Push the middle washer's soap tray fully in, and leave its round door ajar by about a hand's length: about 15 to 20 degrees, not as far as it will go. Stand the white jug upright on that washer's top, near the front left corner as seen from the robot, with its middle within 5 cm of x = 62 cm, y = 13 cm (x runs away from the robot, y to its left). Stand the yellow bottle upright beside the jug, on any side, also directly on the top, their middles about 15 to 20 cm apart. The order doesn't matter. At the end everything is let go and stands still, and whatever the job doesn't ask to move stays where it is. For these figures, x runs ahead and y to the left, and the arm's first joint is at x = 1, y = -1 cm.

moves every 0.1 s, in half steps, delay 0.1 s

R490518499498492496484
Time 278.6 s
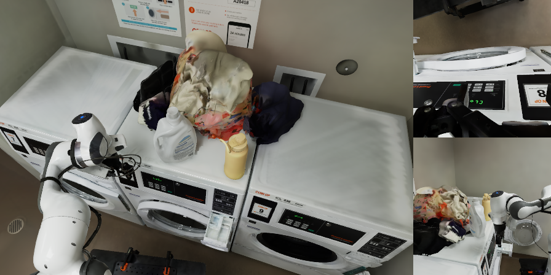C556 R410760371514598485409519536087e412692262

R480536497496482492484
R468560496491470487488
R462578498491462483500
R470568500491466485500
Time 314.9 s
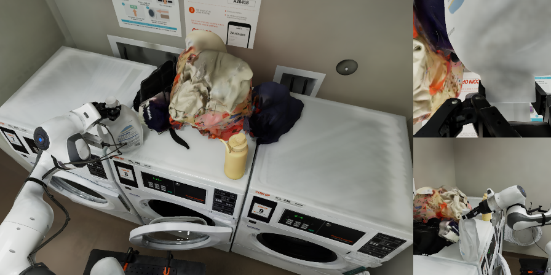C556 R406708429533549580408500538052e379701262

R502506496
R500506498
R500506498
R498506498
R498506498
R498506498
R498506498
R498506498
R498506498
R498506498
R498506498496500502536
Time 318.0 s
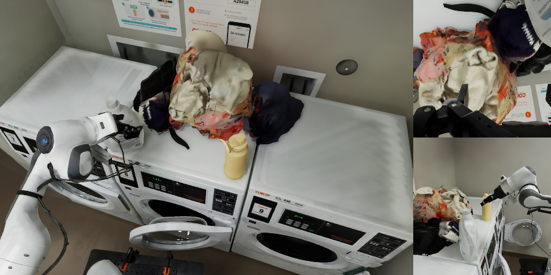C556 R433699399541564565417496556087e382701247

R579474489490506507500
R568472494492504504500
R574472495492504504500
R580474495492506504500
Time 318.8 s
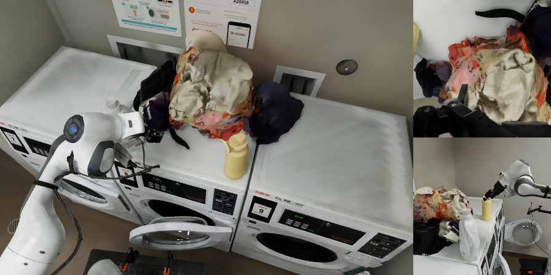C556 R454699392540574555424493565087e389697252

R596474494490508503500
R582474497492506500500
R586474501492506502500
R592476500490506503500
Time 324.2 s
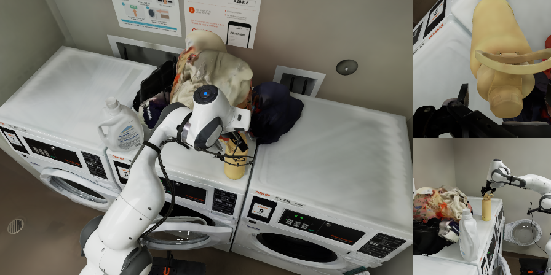C556 R529713385533593518449502586087e437697286

R504522500
R504524500506502500500
R504524500
R504524500
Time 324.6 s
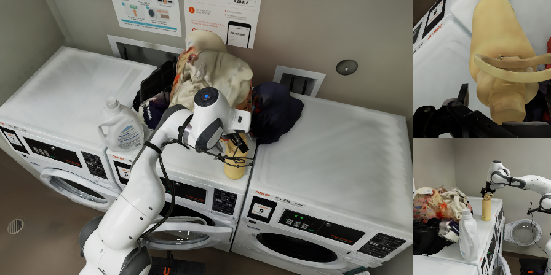C556 R530716385533593518449502586087e436696285

R502518500
R500512498
R498506498
R496504498
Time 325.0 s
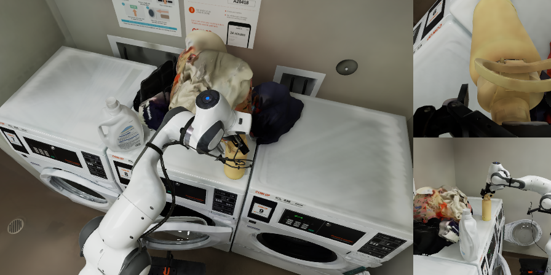C556 R531718385534593518450502586087e436696285

R496502498
R496502500
R496502498
R496502498
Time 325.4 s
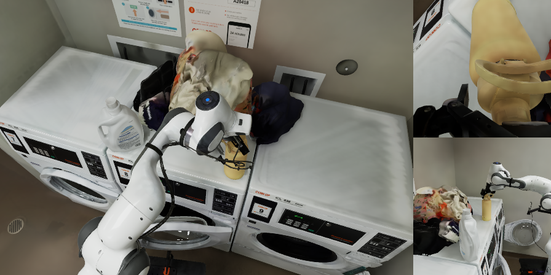C556 R531718385534592519450500587087e435696284

R496502500
hold
hold
hold
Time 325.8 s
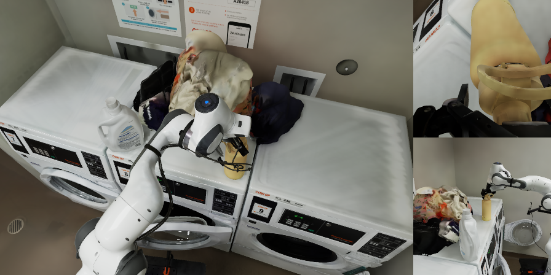C556 R530719385534592520450500587087e434695283

hold
hold
R502500502500498500460
R502500502500498500460
R502500502500498500460
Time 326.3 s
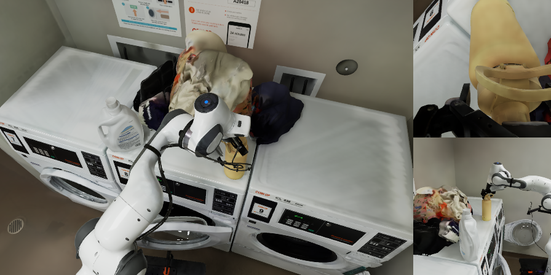C556 R530719385534592520450500587079e434695283

R502500502500498500460
R502500502498498500460
R502500502498498500460
R502500502498498500460
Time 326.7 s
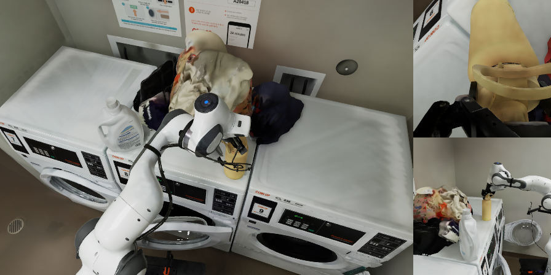C556 R530719385534592520450500587069e434695283

hold
hold
hold
hold
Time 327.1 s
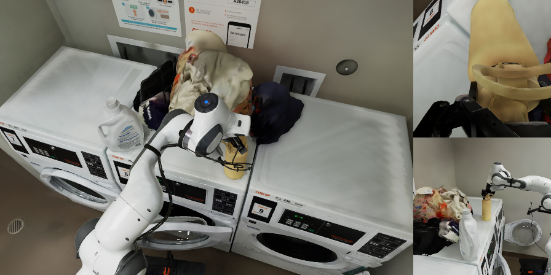C556 R530719385534592520449500586069e434695284

R502488500
R502476500
R502464500
R502452498
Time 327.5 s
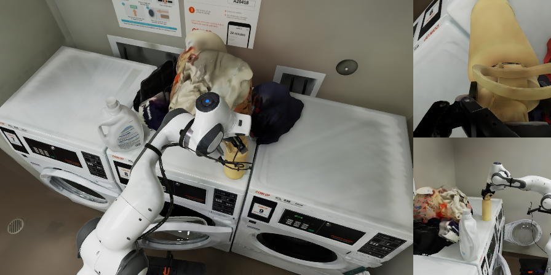C556 R530719385533592520449500586069e435696284

R502454498
R504456500
R504460498504502494490
R504464498504502494490
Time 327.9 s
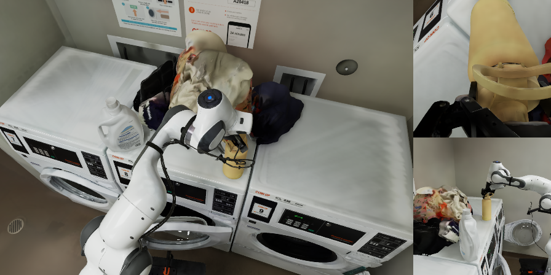C556 R530717385531593519449499586069e437697286

R504466496502502494490
R504466496502502494490
R502470496
R502480498
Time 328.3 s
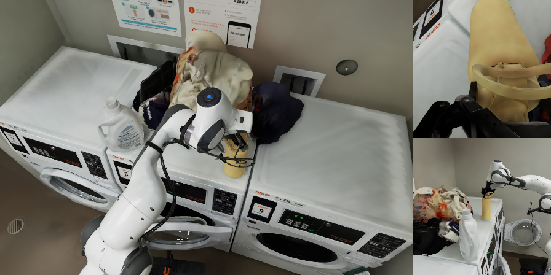C556 R530714385532593520449500586069e437697286

R500492500
hold
R500504500
R500504500
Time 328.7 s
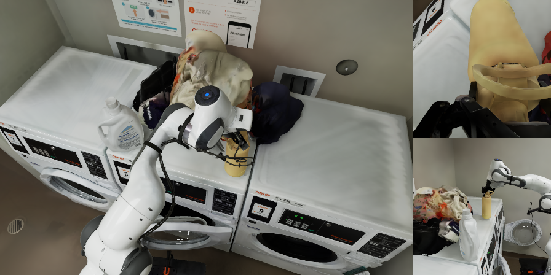C556 R530712385533592520449500586069e437697286

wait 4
R468500508502496500490
R441500518502490500490
R443500516500490500490
R425500517502486500490
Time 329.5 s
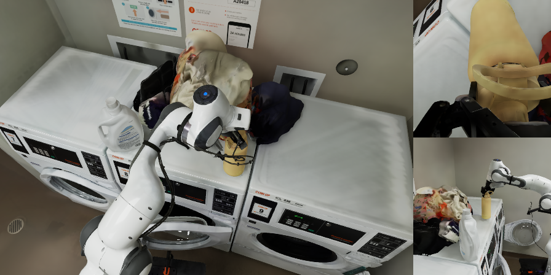C556 R528712387533592520447500585069e436696286

R415502515502484500490
R403504516502480502490
R417504511502482500490
R417504513502480500490
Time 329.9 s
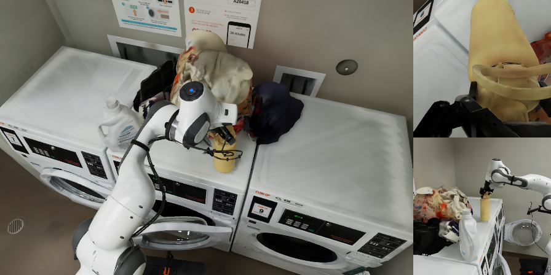C556 R516712391531592522442500582069e432695284

R415504513502478500490
R409506518504476500490
R423506515504478500490
R421506515504478500490
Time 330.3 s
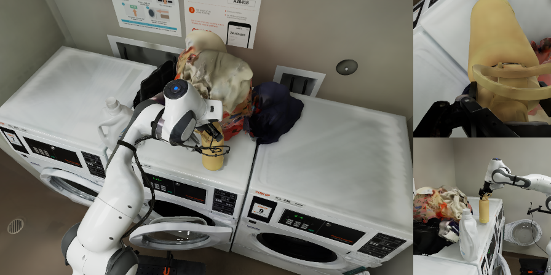C556 R504712394529593524436500577069e427694282

R417506515504478500490
R409506518504476500490
R425504515504480498490
R423504515504478498490
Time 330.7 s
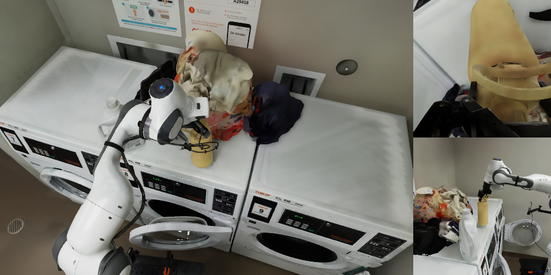C556 R492712397527593526429500571069e423693280

R421504517504478500490
R411504520504476500490
R427504517504480500490
R423504517504478500490
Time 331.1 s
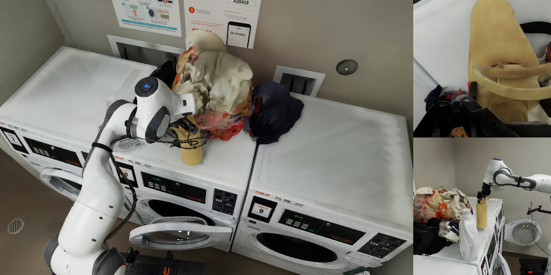C556 R480712401525593528424501565069e419692278

R421504517504478500490
R413504521504476500490
R429504516504480500490
R425504519504478500490
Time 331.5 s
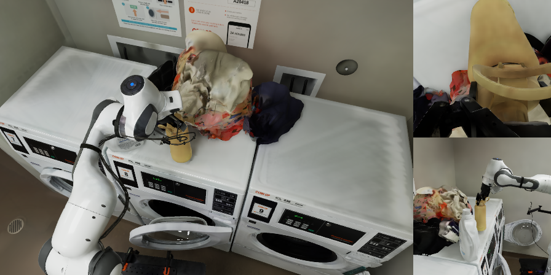C556 R468712404522593530418501558069e417692277

R423504519504478500490
R413504521504476502490
R429504518504480502490
R433506516504480502490
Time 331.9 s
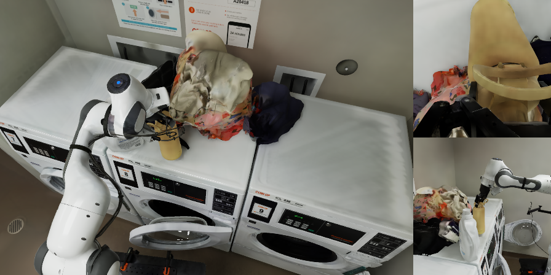C556 R457712407520593532414501550069e415692277

R441508514504480500490
R445508513504482500490
R457508511504484500490
R468516508504488502490
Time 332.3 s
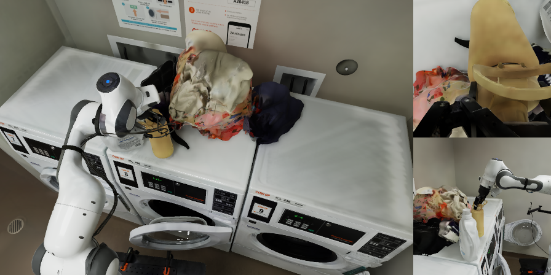C556 R447712410517593533410501544069e414692277

R480522505504490502490
R486526503504492502490
R492522500504494500490
R494520496504494500490
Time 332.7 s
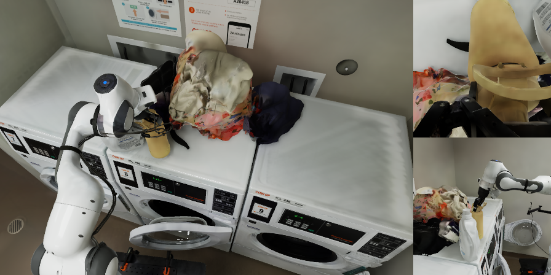C556 R444715411516593534409501542069e414692277

R496518494506496500490
R496520494506496500490
R496522494504496502490
R498522494504496502490
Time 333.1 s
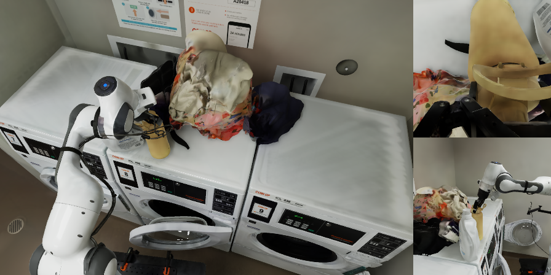C556 R444717411516593534409501542069e413692276

R500516494504496502490
R500508494506496502490
R500506494504496502490
R500506492504496502490
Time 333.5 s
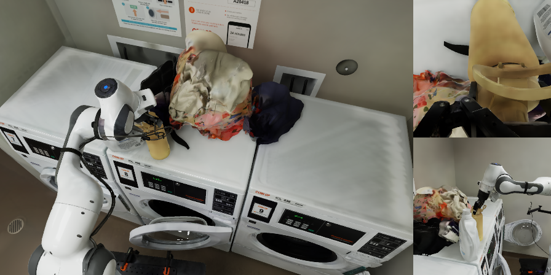C556 R443719412516593534409501541069e412692275

R502506492
R502504494
R502504496
R502504498
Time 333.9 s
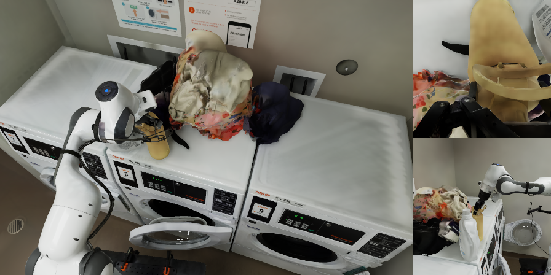C556 R443719411515592536408499540069e411692273

R502504500
R502504500
R502504500
R502504500
R502504500
R502504500
R502504500
R500504500
R500504500
R500504500498500500519
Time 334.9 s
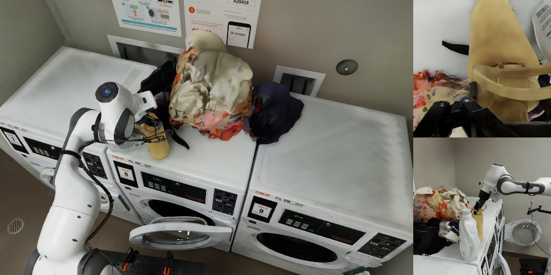C556 R443719411515592537408499540069e411692273

R500504500498500500519
R500502500498500500519
R498502500498500500512
R494488496
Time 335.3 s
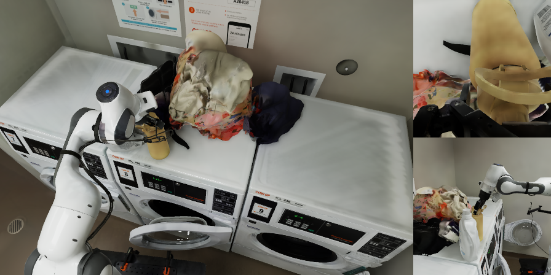C556 R444719410515592536408499540086e411692273

R492474493
R489440479
R484410469
R482390461
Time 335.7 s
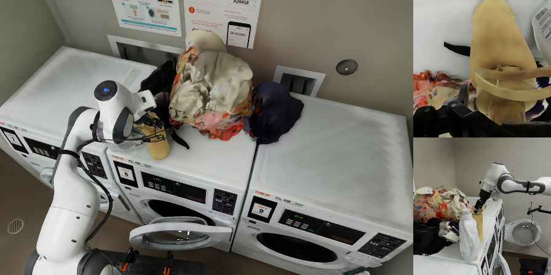C556 R443716409515592535408500540087e411692273

R481382459
R488414471
R495448484
R502478498
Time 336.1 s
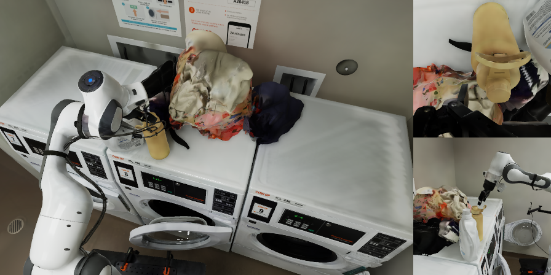C556 R440701403515592536408500539087e410692272

R504494502
R504496504
R504496504
R504494504
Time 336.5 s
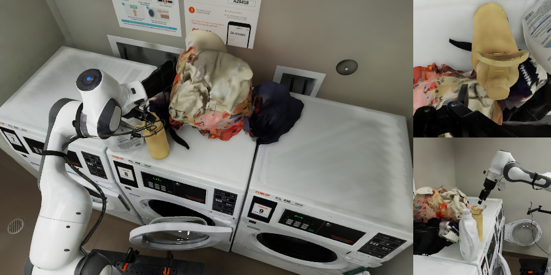C556 R440700403515592536408500539087e410692273

R502494502
R500496502
hold
R496500500
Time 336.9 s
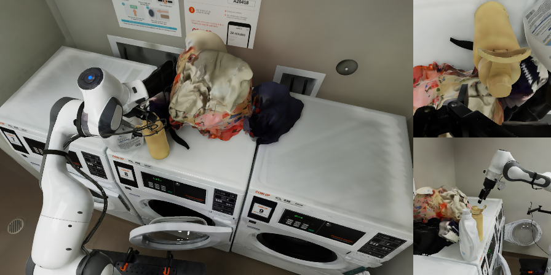C556 R441700403515592536408500539087e411692273

hold
hold
hold
hold
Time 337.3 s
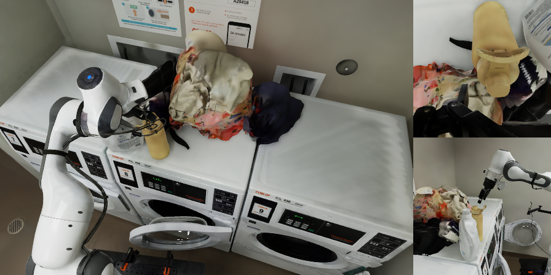C556 R440700403515592536408500539087e411692273

hold
hold
hold
hold
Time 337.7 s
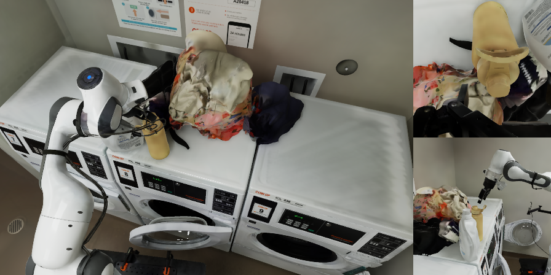C556 R440700403515592536408499540087e411692273

hold
hold
hold
hold
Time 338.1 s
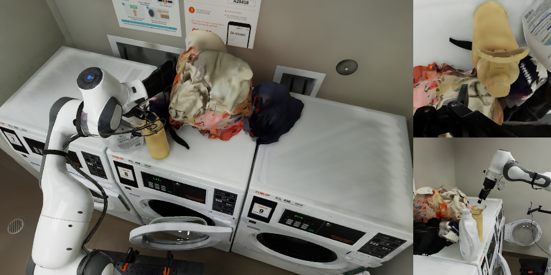C556 R440700403515592536408499540087e411692273

hold
hold
hold
hold
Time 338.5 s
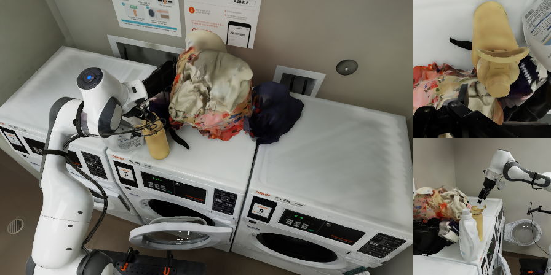C556 R440700403515592536408499540087e411692273

done
